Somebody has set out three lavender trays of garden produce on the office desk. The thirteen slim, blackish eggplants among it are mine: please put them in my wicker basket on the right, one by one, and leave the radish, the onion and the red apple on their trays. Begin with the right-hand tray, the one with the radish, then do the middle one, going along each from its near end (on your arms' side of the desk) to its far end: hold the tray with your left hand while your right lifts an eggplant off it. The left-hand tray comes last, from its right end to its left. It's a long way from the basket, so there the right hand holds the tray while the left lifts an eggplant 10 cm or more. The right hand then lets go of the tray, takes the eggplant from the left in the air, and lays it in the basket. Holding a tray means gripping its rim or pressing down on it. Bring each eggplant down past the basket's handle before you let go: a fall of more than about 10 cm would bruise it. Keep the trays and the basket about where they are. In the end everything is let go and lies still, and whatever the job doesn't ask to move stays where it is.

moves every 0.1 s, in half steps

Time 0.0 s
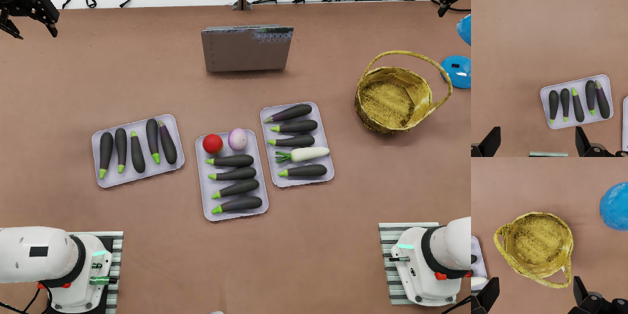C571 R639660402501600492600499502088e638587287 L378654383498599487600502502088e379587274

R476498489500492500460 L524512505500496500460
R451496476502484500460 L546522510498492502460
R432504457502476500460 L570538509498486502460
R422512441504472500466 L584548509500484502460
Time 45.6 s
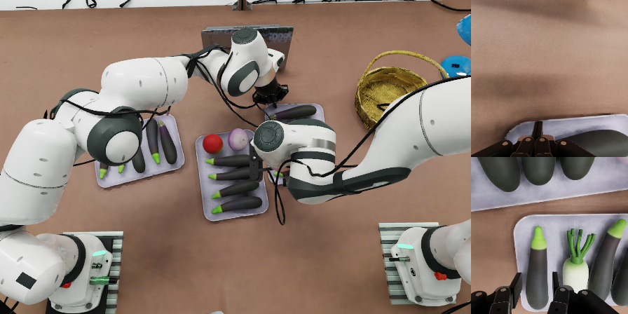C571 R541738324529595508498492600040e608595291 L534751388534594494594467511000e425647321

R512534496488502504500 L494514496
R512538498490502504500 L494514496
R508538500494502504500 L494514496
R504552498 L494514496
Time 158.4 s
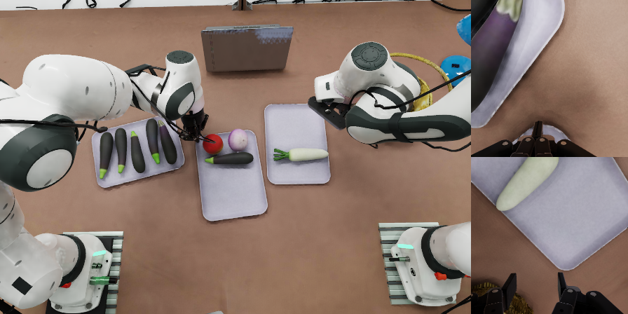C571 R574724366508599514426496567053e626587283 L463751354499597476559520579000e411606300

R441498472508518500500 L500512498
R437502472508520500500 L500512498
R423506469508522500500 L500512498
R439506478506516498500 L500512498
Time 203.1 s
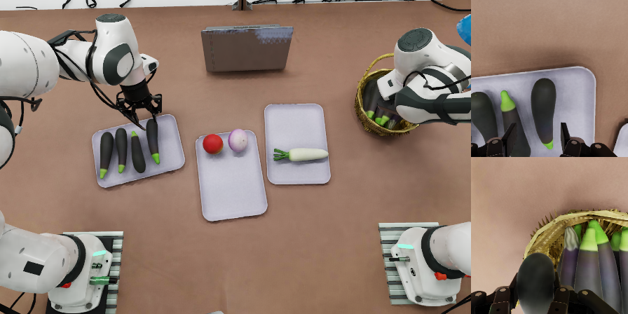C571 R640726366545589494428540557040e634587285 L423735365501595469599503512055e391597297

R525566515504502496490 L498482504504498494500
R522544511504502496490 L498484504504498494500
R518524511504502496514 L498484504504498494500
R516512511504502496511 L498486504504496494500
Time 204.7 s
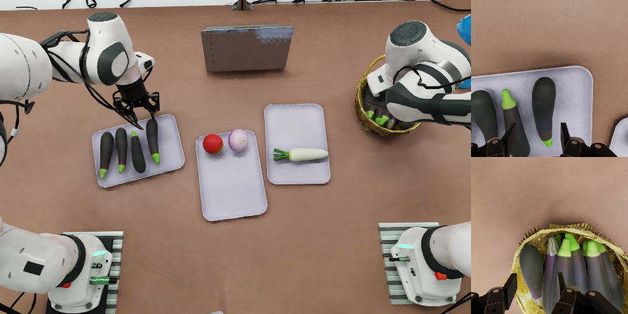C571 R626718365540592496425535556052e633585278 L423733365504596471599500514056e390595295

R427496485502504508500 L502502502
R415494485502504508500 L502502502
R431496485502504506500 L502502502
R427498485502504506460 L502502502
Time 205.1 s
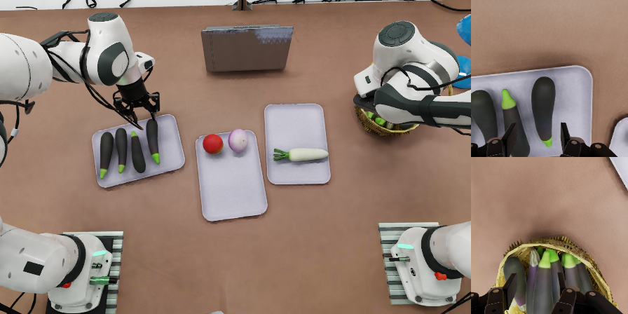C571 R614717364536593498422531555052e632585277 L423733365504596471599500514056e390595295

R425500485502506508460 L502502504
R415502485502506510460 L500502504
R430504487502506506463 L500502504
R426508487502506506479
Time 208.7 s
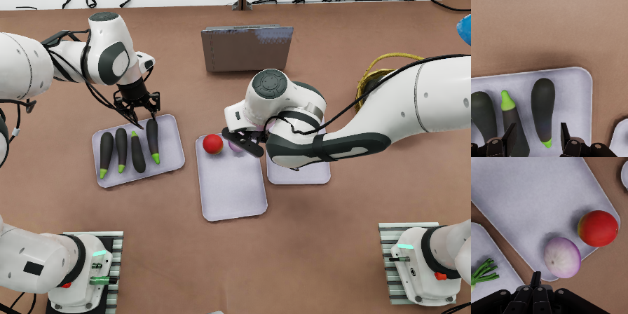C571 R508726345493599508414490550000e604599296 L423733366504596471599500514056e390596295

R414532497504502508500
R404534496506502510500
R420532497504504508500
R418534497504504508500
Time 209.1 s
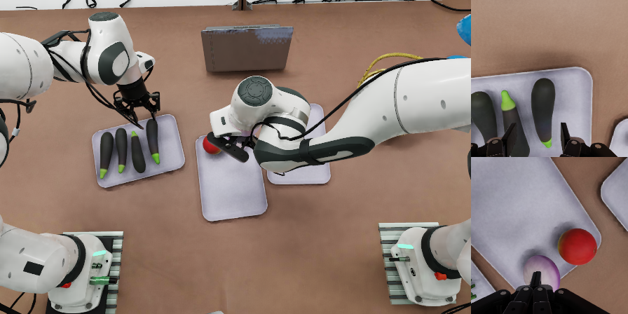C571 R496728343488599508414485549000e599603298 L423733366504596471599500514056e390596295

R414534499506504508500
R404534498506502510500
R420532499506502508500
R416536499506502508500
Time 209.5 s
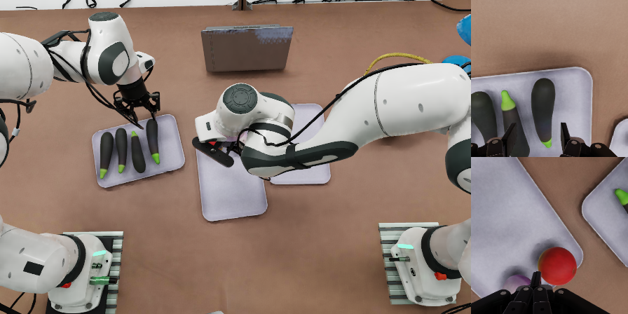C571 R485729341483598509415481548000e594608300 L423733366504596471599500514056e390596295

R412536501506504508500
R404536500506504510500
R420534503506504508500
R416538503506504508500
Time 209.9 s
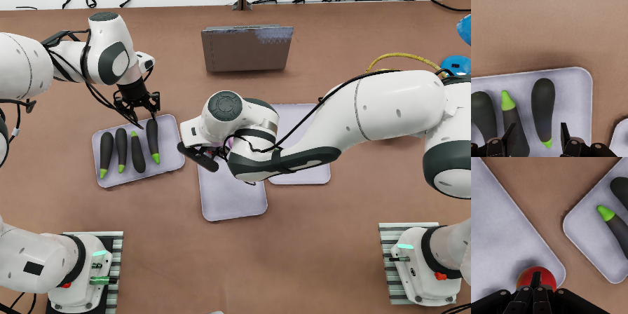C571 R473731338479597509415477548000e588614301 L423733366504596471599500514056e390596295

R412540505508504510500
R402540502508502512500
R422538503508504508500
R424548503506504508500
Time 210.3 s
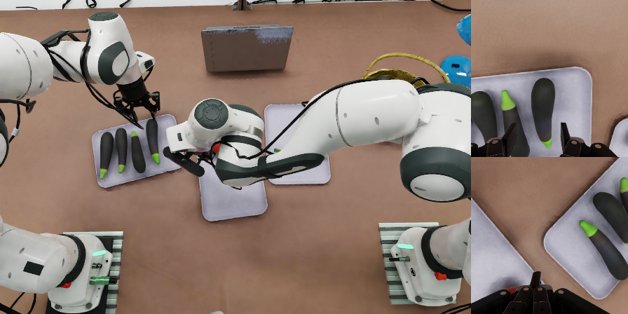C571 R461733337474596511416472547000e582621301 L423733366504596471599500514056e390596295

R422556505506504508500
R418562505506504508500
R436554508506504506500
R444558510506504504500
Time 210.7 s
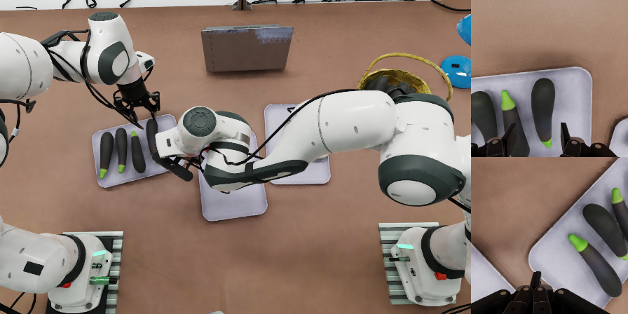C571 R452738335471595511417470546000e576629301 L423733366504596471599500514056e390596295

R454558512506504504500
R457556514506504502500
R463552515506506502500
R467548515506506502500
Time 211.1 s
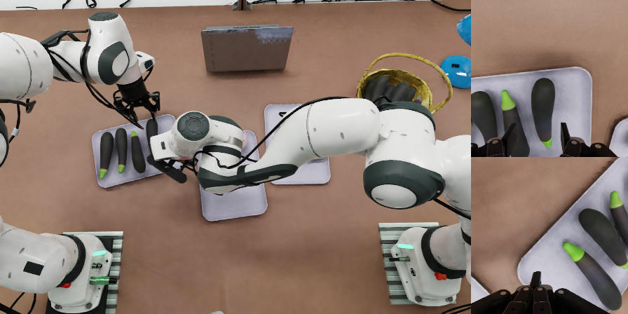C571 R447743335470595511417468546000e573636301 L423733366504596471599500514056e390596295

R473542513506504500500
R477540513506504500500
R482538511506504498500
R484538511506504498500
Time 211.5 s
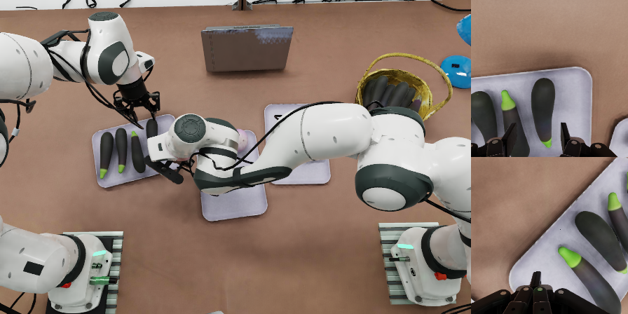C571 R444746335468594511418467546000e571640301 L423733366504596471599500514056e390596295

R486538511506504498500
R490534512506504498500
R494530512506504496500
R498526510506504496500
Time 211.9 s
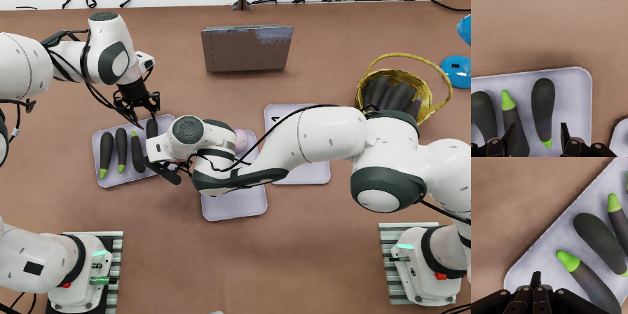C571 R442747335468594511418467546000e570643300 L423733366504596471599500514056e390596295

R500524510506504496500
R502522510506504496500
R504524510506504496500
R502522508504504498500
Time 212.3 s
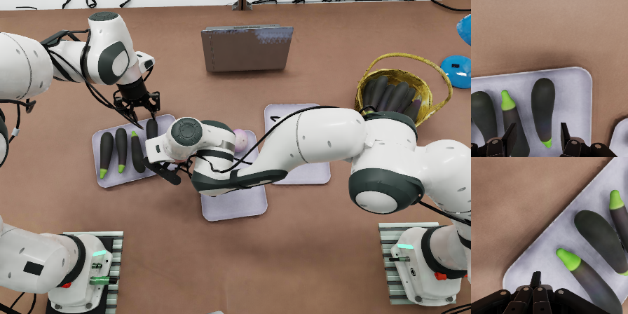C571 R442748336469594513418467546000e569644300 L423733366504596471599500514056e390596295

R500516504
R498508502
hold
R498494500
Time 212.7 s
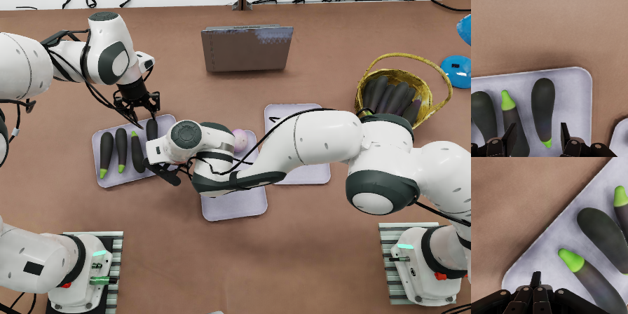C571 R442751337469594514418467547000e569646300 L423733366504596471599500514056e390596295

R500494500
R502496500
R504498498
R504498498
R504498498
R504498498
R504498498
R504498498
R506508500 L512520496
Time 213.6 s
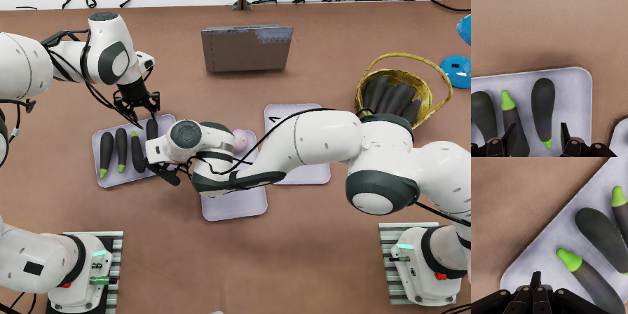C571 R442750337469594514418466547000e569646300 L423733366504596471599500514056e390596296

R506518502 L522538495
R508524502 L522566489
R506526500 L518590489
R502522500 L514582495
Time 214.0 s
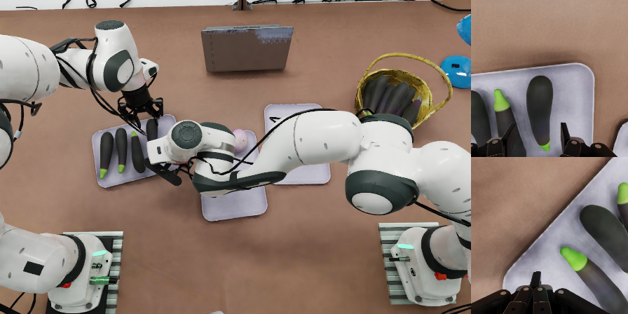C571 R443752337470594514418467547000e569646300 L424739362504595470599500513056e391597297

R500518500 L510582490
R498516502 L510578488
R496516502 L511568486
R496516502 L511558484
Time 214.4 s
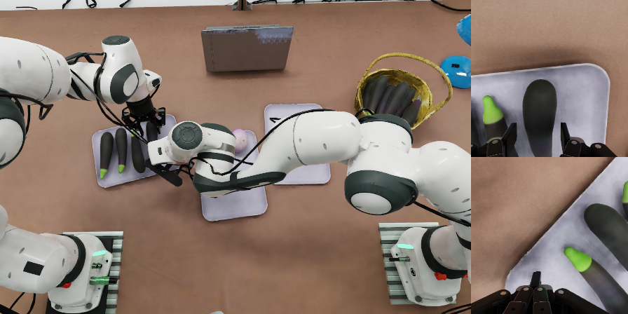C571 R443753337471595514418468547000e569647300 L424749359503595470599501513056e392600301

R496518500 L510542488
R498518500 L512528494
R498516500 L512518500504496498460
R498516498 L514512505504496498460
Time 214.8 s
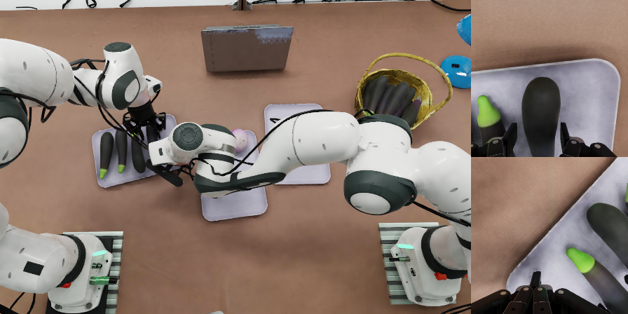C571 R444755337471595514418468547000e568647300 L424751357503595470599502513046e393600302

R500516498 L514510507502496496460
R502518498 L514510507502498496462
R504518498 L514510507502498496465
R504518498 L512510506502498498465
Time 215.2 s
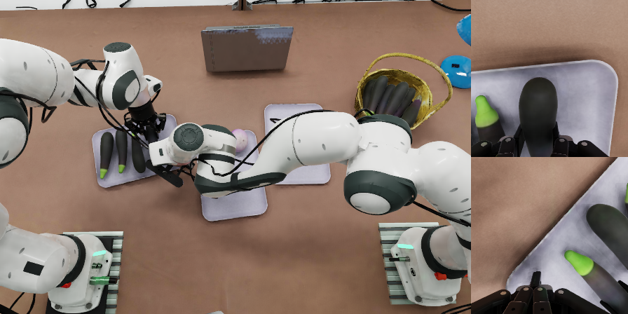C571 R443755337470594514418467547000e568647300 L424751358504595470599501514035e393600302

R504516498 L506508500502500498465
R504516498 L502506496
R504516498 L498478494
R506516498 L494450494
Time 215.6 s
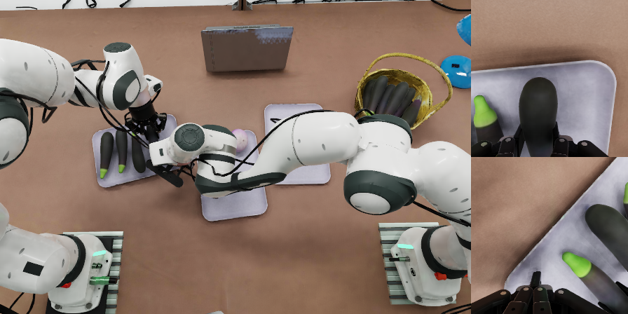C571 R443755337469594515418466547000e568648300 L425751358504596471599500515035e393600302

R506516498 L494422504
R508516496 L494398512
R508516496 L491382518
R508516496 L491402516
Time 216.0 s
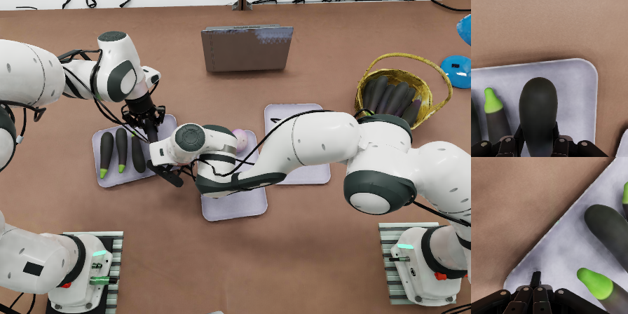C571 R443755337469594515419466547000e568648300 L426740360505596472599499515035e391597297

R508516496 L497408524498502502490
R508516496 L503414532
R508516496 L506410540496504504490
R508516496 L503426536496504504490
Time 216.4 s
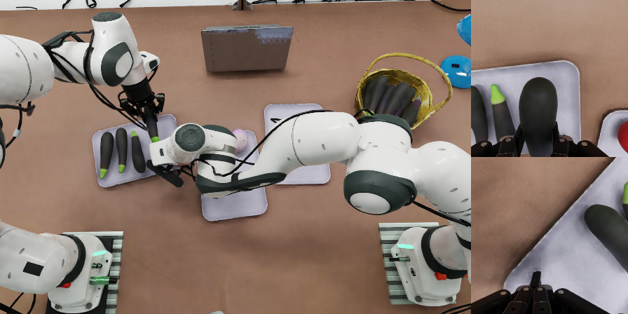C571 R443755337469594515419466547000e568648300 L428729365506596472599497514035e390595293

R508516496 L512430541498504506490
R508516496 L522436545498504506490
R508516496 L530438549498506508490
R508516496 L548456542496506508490
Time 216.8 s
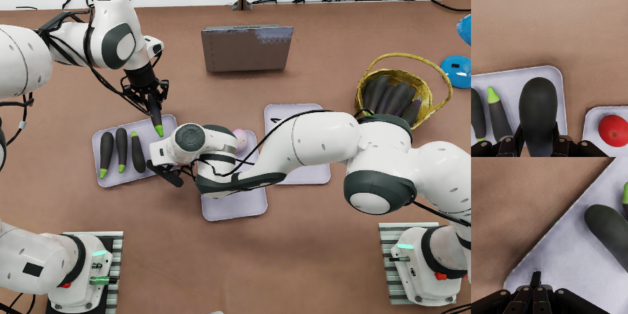C571 R443755337469594515419465547000e568648300 L434720371507596473599496512035e391595294

R508516496 L563478534496506508490
R508516496 L569496527496506510490
R508516496 L575504519496506510490
R508516498 L577504517496506510490
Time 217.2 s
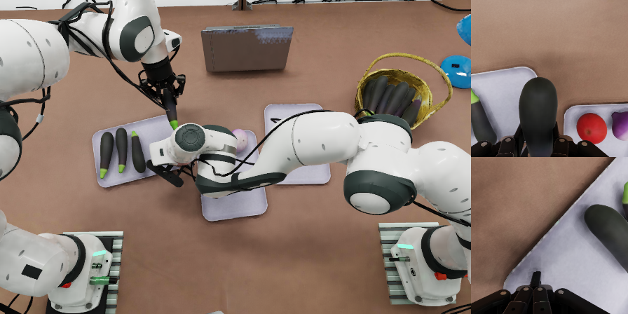C571 R443755337469594515419465547000e568648300 L447719373507596472599496510035e395598297

R508516498 L577502515496506510490
R508516498 L549498516498504510490
R508494500 L548496514498504510490
R508470502 L552496512498504510490
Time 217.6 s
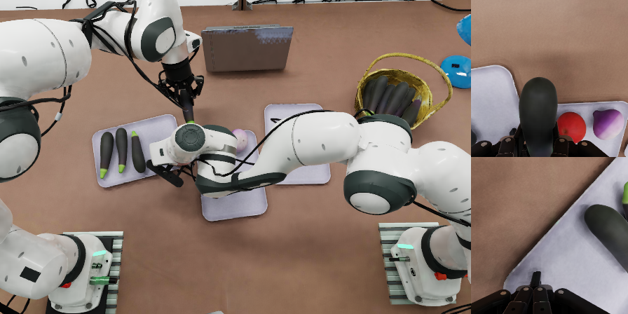C571 R443755337469594515419465547000e569647300 L460720373506596472600496508035e400601301

R508448504498498496500 L564494510498506510490
R508446504 L546494512498504510490
R528428509500494492540 L548496510500504510490
R548416510502488488540 L550496508500504510490
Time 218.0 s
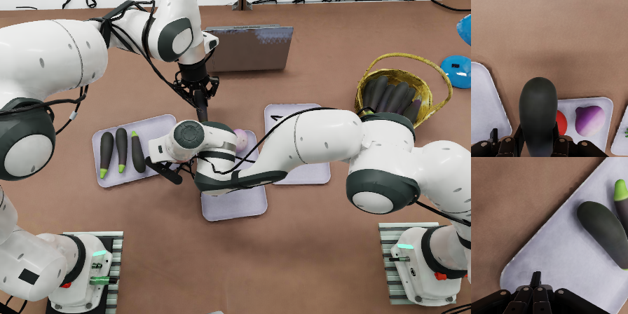C571 R443750339469594516418465546006e570644301 L471719372506596471600496507035e404604303

R566408513505482486540 L560496506500506510490
R562418508503482486540 L546496508500506510490
R572422507505480484540 L550496506500506510490
R580426505505478484531 L554498506500504510490
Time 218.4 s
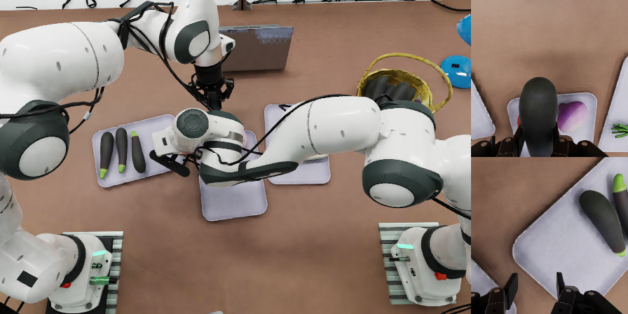C571 R451741342473595517414468540056e574635302 L482719370506595471600495505035e408608305

R588426505507476482518 L562496504500504510490
R576436503505480484506 L548496508502504510490
R580432503505480484500 L552496508502504510490
R582428503507478484500 L554496510502504510490
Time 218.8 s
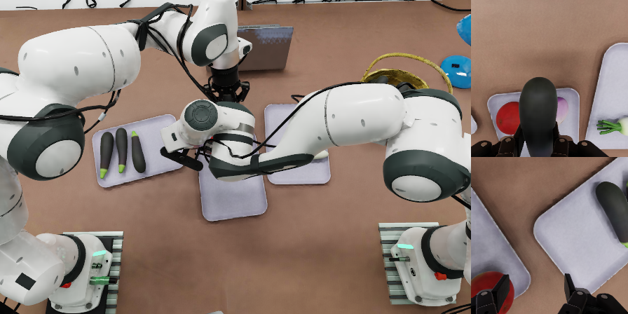C571 R460735345478596518409473532068e580625302 L493719367506595471600495504035e413612306

R590424505507476482500 L564494508500504510490
R576434503505480484500 L548496512502504510490
R578430503505478484500 L539496518502504510490
R578428505507478484500 L531494521502504510490
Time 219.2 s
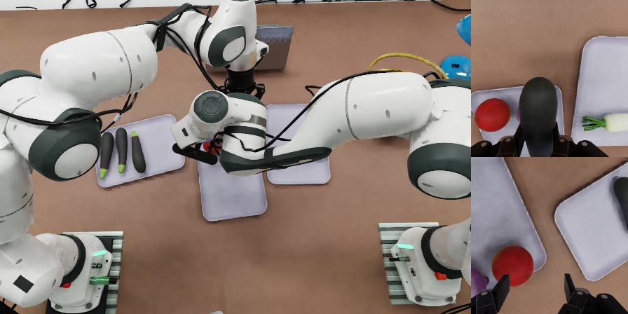C571 R470728347482596520405478523068e586617302 L504719365505595470600496502035e418616308

R584424507509476482500 L531490525502502510490
R570434505507480486500 L519490525502502510490
R574430505507480486500 L507492526502502510490
R578428507507478484500 L493494528502500510490
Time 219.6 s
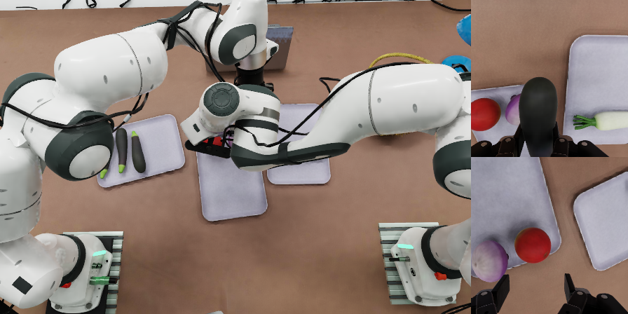C571 R480721350487596523403483514068e592610300 L509718366504595470600496501035e421621309

R584422509509476482500 L485492527502500510490
R570432507507480486500 L481492525504500510490
R574430507507478486500 L479492523504500510490
R578432507507476484500 L479494521504500510490
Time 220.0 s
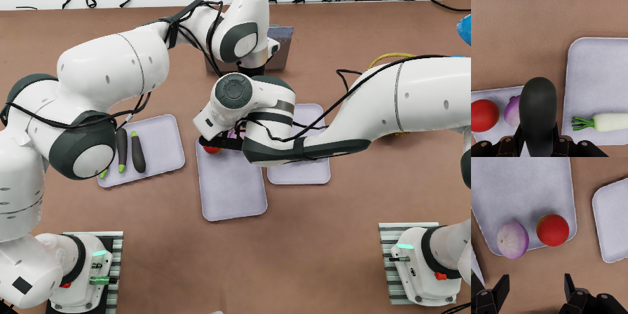C571 R489714353490596525401489505068e598603297 L510718367504595470600496501035e422622310

R586430511509476482500 L477494519502500510490
R572436507507480486500 L477494519502500510490
R580448509507480486500 L483496517502500506490
R588460509507478484500 L491498514
